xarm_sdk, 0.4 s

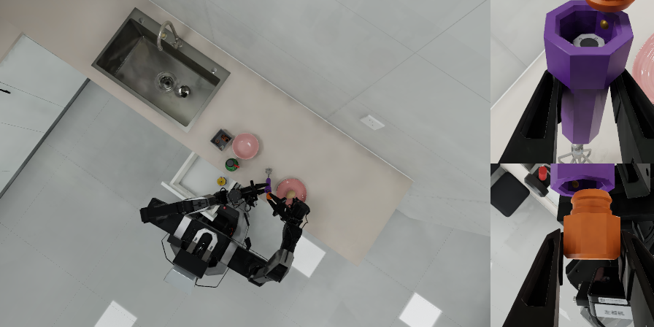R 404 -179 189, 24 83 -51, -73 -19 -66, 28. L 444 -149 138, 69 -72 7, -55 -57 -61, 25. Camera 422 -28 1478, 5 3 -100, 49 -87 0
right.set_servo_cartesian([403.7, -178.9, 188.7, -127.9, 33.8, -39.6])
right.set_gripper_position(252)
left.set_servo_cartesian([444.3, -149.1, 137.6, -83.9, -52.2, -141.3])
left.set_gripper_position(227)

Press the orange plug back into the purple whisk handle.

right.set_servo_cartesian([403.7, -176.5, 188.5, -127.6, 33.7, -39.3])
right.set_gripper_position(0)
left.set_gripper_position(0)
